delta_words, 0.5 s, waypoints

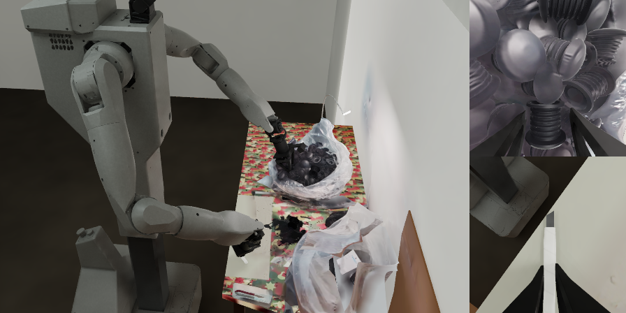R 18 1367 1344, -23 88 41, 86 -1 50, 13. L 247 1262 1761, 39 91 -13, -36 2 -93, 49. Base. Camera 1382, 0 56 83, 100 0 0

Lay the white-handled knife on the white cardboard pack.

R right 1 up 4 cw 1 close 13 L left 3 up 14 near 3 tipright 1 open 5
